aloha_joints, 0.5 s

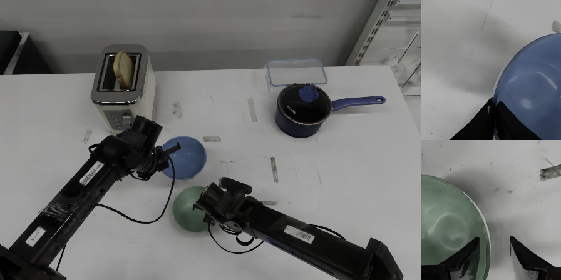R joints 53 91 66 -46 10 69, 233 -46 44, 30 15 -94, -27 -93 -23, 26. L joints -29 97 92 -62 -1 -50, 351 114 135, 34 -16 -93, 33 -90 27, 4. Camera -7 -22 870, 51 0 -86, -2 -100 -1
[-0.509, 1.690, 1.601, -1.080, -0.025, -0.879, 0.04, 0.922, 1.594, 1.150, -0.810, 0.179, 1.205, 0.30]

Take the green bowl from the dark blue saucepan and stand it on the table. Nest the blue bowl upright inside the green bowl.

[-0.635, 1.525, 1.425, -1.050, -0.055, -0.994, 0.00, 0.790, 1.352, 1.193, -1.063, 0.125, 1.079, 0.75]
